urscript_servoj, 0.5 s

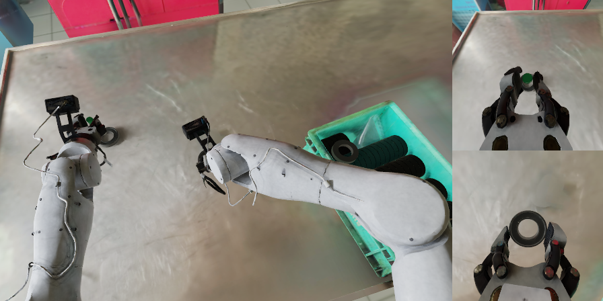R joints 17 -71 -29 -70 29 30 35, 615 -85 63, 51 14 -85, 26 -97 0, 74. L joints 20 -84 -65 -36 64 8 -28, 792 224 144, 92 -2 -40, -2 -100 0, 21. Camera 230 -25 791, 48 -14 -87, -28 -96 0
servoj([0.2975, -1.2477, -0.5048, -1.2149, 0.5038, 0.5156, 0.6096]) # right
rq_move(97) # right
servoj([0.3571, -1.4576, -1.1261, -0.6352, 1.1116, 0.1326, -0.4810]) # left
rq_move(209) # left

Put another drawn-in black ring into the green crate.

servoj([0.4283, -1.0596, -0.5270, -1.4234, 0.4816, 0.5299, 0.6503]) # right
rq_move(183) # right
rq_move(255) # left
